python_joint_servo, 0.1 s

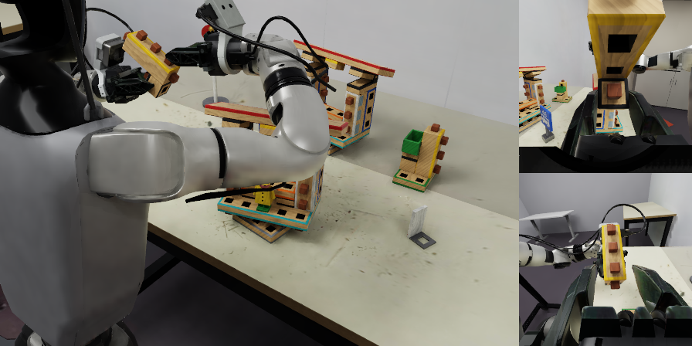R joints -81 -41 39 6 72 32 49, 277 76 276, -14 98 -16, 99 12 -12, 42. L joints -22 50 7 8 -59 14 -79, 265 133 215, 17 -96 24, -98 -16 8, 31. Camera -253 -467 541, 67 49 -55, 59 -81 0
right.servo_j([-1.416, -0.723, 0.688, 0.104, 1.263, 0.554, 0.848])
right.gripper.move(0.042)
left.servo_j([-0.376, 0.867, 0.129, 0.134, -1.038, 0.247, -1.377])
left.gripper.move(0.031)

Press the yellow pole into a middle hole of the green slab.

right.servo_j([-1.520, -0.832, 0.694, 0.174, 1.337, 0.788, 0.799])
right.gripper.move(0.050)
left.servo_j([-0.622, 0.939, -0.092, 0.418, -0.703, 0.136, -1.515])
left.gripper.move(0.000)
